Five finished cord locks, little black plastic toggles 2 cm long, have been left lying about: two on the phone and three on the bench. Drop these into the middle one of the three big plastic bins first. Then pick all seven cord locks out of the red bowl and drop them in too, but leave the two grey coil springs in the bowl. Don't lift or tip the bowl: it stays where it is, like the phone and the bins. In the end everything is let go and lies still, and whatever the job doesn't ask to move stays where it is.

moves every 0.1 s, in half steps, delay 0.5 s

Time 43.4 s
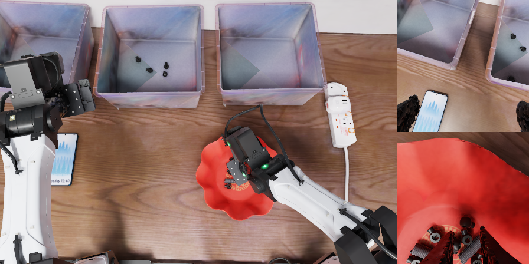C570 R529719310492592539588488546022 L423670335486578561598500522089

R504552502491502494500
R509564496486500491500
R509552496487500492500
R509540498491500494500
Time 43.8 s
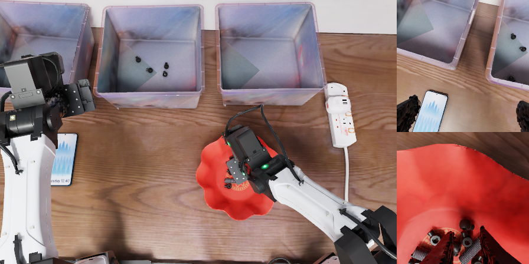C570 R529718310492591541589488544022 L423670335486578561598500522089

R506526501495500496500
R503520500
R504518499
R504518499
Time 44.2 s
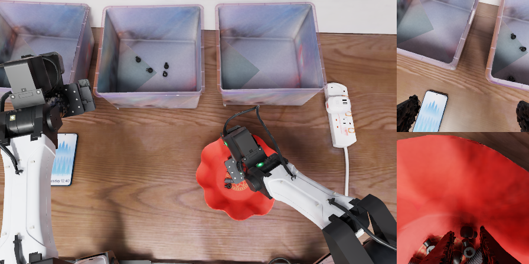C570 R529724311494592539589487544022 L423670335486578561598500522089

R504518499
R504518499
R504512499
R501504502
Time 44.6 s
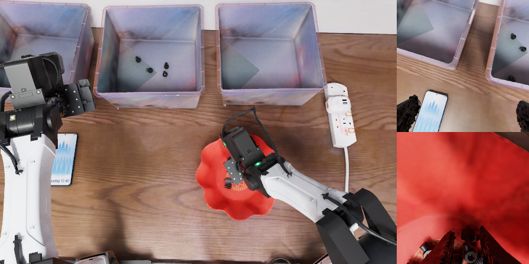C570 R529726311494592538589487544022 L423670335486578561598500522089

hold
hold
R500500503500500500477
R500498503500500500477
R500498503500500500482
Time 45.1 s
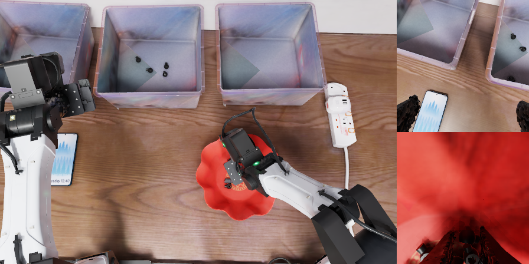C570 R529728310496593536589487544022 L423670335486578561598500522089

R500498503501500502482
R500498503501500502482
R494450499509500506490
R486402495517498510490
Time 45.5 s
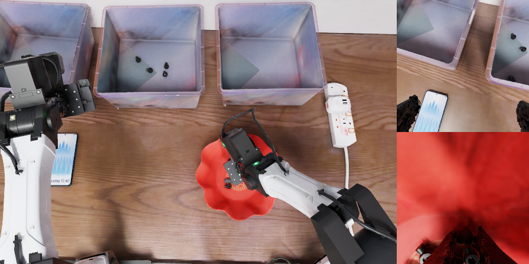C570 R529728310496593536589487544018 L423670335486578561598500522089

R486404498518498511490
R485432506517498510490
R490474500507498502490
R492488496
R492488496
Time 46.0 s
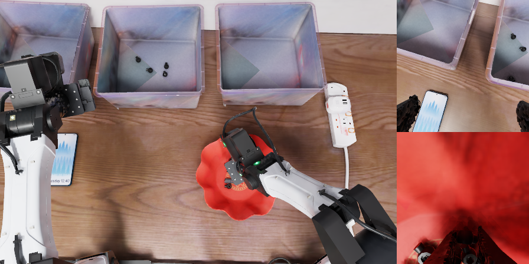C570 R530726310496593536589487544018 L423670335486578561598500522089

R490488497
R493488498
R496488501
R497488502
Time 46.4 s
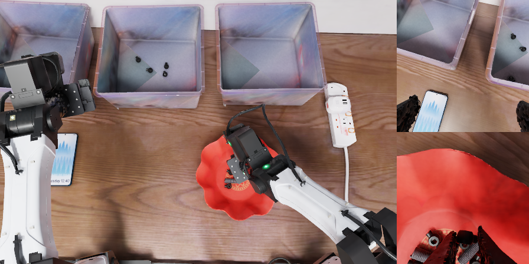C570 R529717311492590542589488543018 L423670335486578561598500522089

R498494501
R498496501
hold
hold
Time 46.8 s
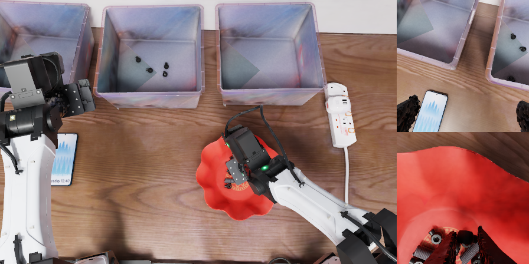C570 R529717310492590542589487544018 L423670335486578561598500522089

hold
R479464528504500505490
R458428554506498508490
R438404578510496513490
R437410579507494512490
R437430574503492510490
R437438576503490510490
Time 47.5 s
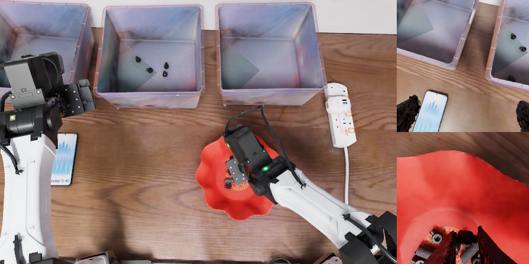C570 R529715310492590543589487544018 L423670335486578561598500522089

R433444584504490512490
R429450589504488512490
R435472580503488510490
R443492572504488509490
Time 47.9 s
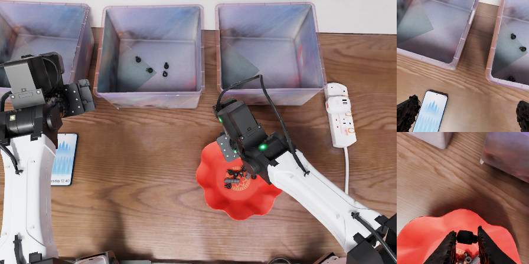C570 R519696323486586550589489543018 L423670335486578561598500522089

R451512566503490508490
R454520569502490506490
R450524574503490508490
R451526576504490509490
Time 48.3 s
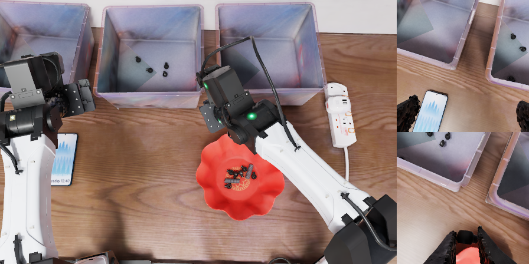C570 R507682337478581555589493546018 L423670335486578561598500522089

R451532576504490509490
R453536574504492509490
R453540574504492509490
R453544574503492508490
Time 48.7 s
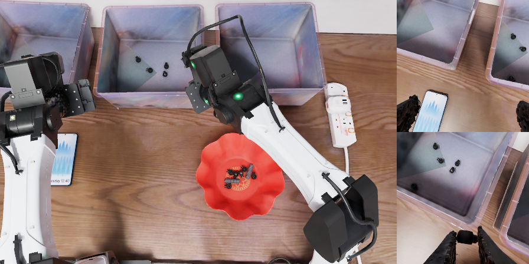C570 R498678348472577558587496548018 L423670335486578561598500522089

R470540554501492504514
R488538531498494501512
R502532516497494500509
R503528515
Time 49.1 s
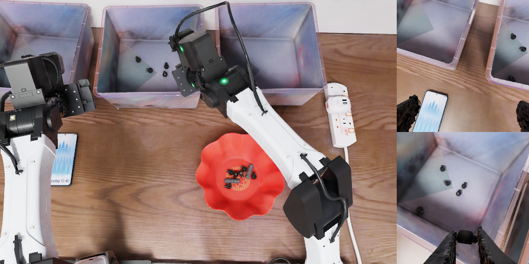C570 R489678359466571561586498550018 L423670335486578561598500522089

R503528515
R503528515
R517514490494496495500
R530496463490494493500
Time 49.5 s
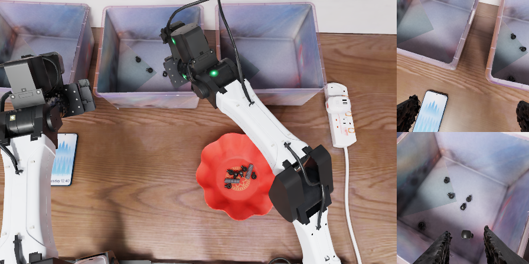C570 R484680365463569562586500552029 L423670335486578561598500522089

R542482439487492490500
R550464423490492490500
R551450420494492492494
R553454416494492492494
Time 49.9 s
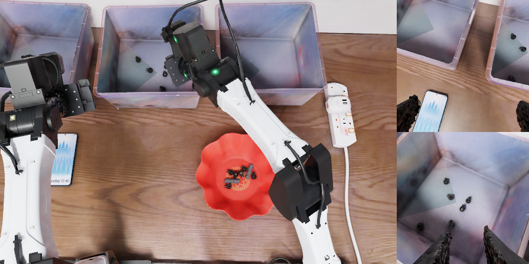C570 R484681366462569561585500553029 L423670335486578561598500522089

R551478415490490490500
R553502414488490487500
R551518415488490487500
R550524416488490487500
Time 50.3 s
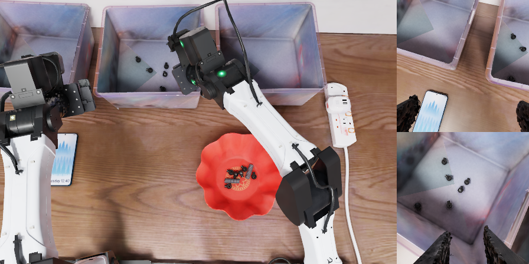C570 R490683359464576554583499555028 L423670335486578561598500522089

R547528416489490488500
R545530417490490490500
R542536419491490492500
R537538423492490493500
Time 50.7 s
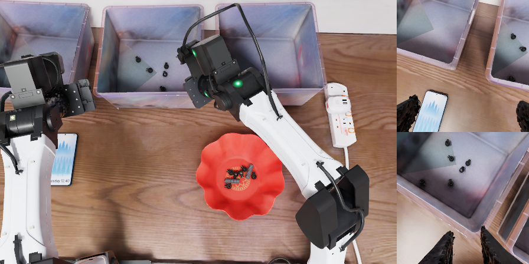C570 R496679348466580550581498559024 L423670335486578561598500522089

R536542424492490493500
R534546425494488492500
R533548426494488492500
R531552427492488493500
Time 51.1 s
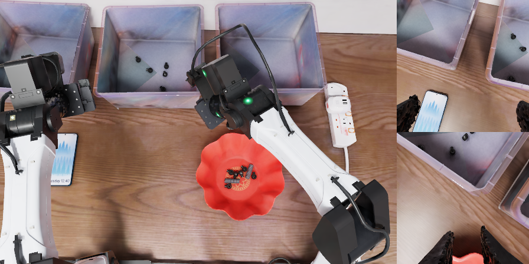C570 R505687335470586542578497563024 L423670335486578561598500522089

R531556430492488493500
R528558430492488493500
R520538446494490495500
R516536451494490495500
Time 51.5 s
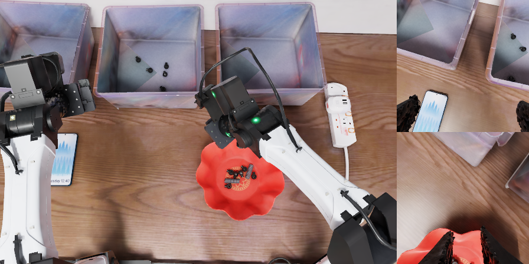C570 R510695325472589537575496566024 L423670335486578561598500522089

R512534456495490496500
R514540452492490496500
R510528460493492498500
R507522465495492496500
